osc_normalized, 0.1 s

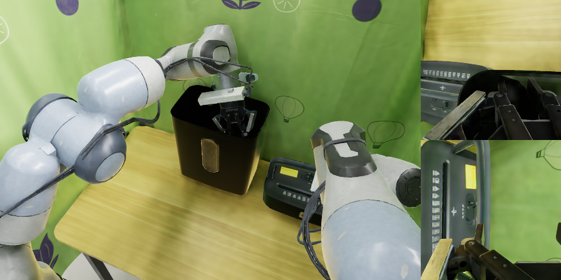R 577 -303 319, 67 32 -67, 69 4 72, 84. L 578 -31 286, -36 -38 -85, -11 92 -37, 31. Camera -84 -211 1001, 64 27 -72, 39 -92 0

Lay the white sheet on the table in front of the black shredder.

[-0.007, -0.004, 0.016, 0.001, 0.007, -0.001, -0.91, -0.006, -0.001, 0.000, 0.000, 0.000, 0.000, 0.27]
